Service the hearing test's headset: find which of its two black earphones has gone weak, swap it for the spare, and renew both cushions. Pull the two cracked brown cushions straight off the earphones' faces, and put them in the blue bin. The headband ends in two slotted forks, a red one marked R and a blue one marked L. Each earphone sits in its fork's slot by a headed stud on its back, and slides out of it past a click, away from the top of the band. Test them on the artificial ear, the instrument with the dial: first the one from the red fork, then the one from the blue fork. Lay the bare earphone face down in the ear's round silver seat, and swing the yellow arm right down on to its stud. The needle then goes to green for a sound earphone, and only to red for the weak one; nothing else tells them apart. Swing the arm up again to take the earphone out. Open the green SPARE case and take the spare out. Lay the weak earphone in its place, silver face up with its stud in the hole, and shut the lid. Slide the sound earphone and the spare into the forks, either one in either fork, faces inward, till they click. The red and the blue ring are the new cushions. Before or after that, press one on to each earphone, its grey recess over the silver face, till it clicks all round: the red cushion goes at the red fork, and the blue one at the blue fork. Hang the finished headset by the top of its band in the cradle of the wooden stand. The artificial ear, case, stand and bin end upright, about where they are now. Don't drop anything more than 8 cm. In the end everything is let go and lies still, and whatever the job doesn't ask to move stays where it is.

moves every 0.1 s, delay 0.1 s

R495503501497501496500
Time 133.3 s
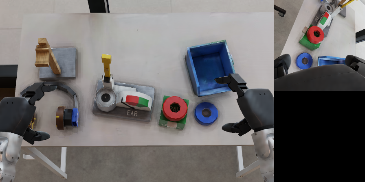C570 R551717323430567524481451585096e575701248 L453718319562574527516455588096e430701247

R490506502495502493500
R482511504491504487500
R479514505489505484500
R477516505488506482494
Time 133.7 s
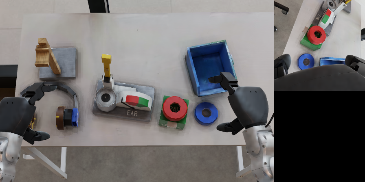C570 R545719324439577520480460589096e573701252 L453718319562574527516455588096e430701247

R478517504487507481494
R478518504487507481494
R479518503488507481500
R487514501492505486500
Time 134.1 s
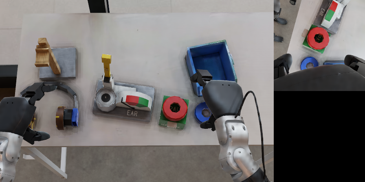C570 R536724326457590511479479595092e569702261 L453718319562574527516455588096e430701247

R490511500493504488500
R491510501493504489500
R489508503494503489500
R493508502495503490500
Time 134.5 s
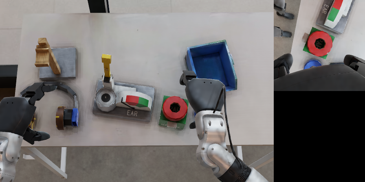C570 R531728326469595504481490598091e564702268 L453718319562574527516455588096e430701247

R494506502497502492495
R494504502498502493495
R494503503498502493500
R494503503498502493500
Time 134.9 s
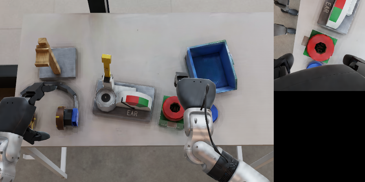C570 R529730326477597499482496598088e560702272 L453718319562574527516455588096e430701247

R495503504498502493500
R497501503499501495500
R499499503500501497500
R500498502
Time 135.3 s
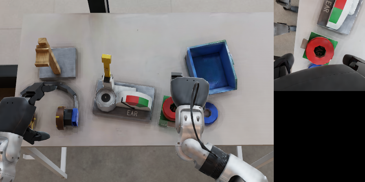C570 R527732327481598496484501599088e558701275 L453718319562574527516455588096e430701247

R499497503
R499496503503499498500
R499496503503499498500
R500497502
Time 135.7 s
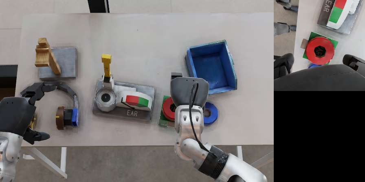C570 R527731327482598497484500599088e557701275 L453718319562574527516455588096e430701247

R499498502
hold
hold
hold
